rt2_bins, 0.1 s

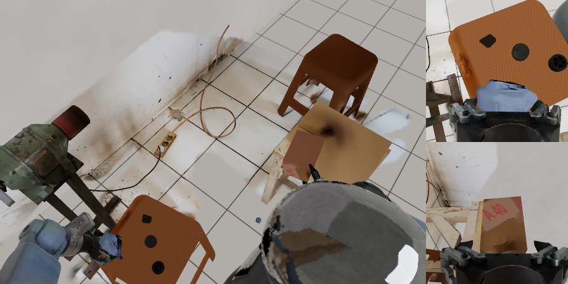R 145 -469 572, 80 -60 0, 0 0 100, 102. L 508 150 547, -8 -30 -95, -97 24 0, 87. Camera 80 151 1594, 33 -42 -84, -78 -62 0

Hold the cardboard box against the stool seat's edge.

0 128 128 128 128 128 127 102 128 128 128 128 128 128 45
